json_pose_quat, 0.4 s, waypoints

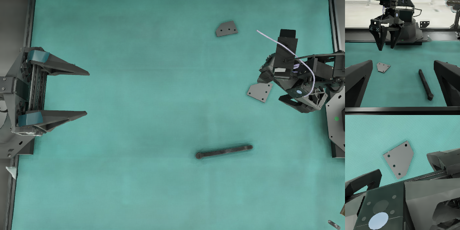R 63 -213 100, 8 32 -94, 54 78 31, 65. L 0 180 294, -1 -100 -4, -100 1 2, 65. Camera -142 7 805, 20 2 -98, 1 -100 -2
{"right": {"position": [0.063, -0.213, 0.100], "rotation": [0.007, -0.287, -0.943, -0.167], "gripper": 0.065}, "left": {"position": [0.000, 0.180, 0.294], "rotation": [0.497, 0.511, -0.507, 0.485], "gripper": 0.065}}

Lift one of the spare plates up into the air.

{"right": {"position": [0.078, -0.215, 0.061], "rotation": [-0.004, -0.223, -0.974, -0.038]}}
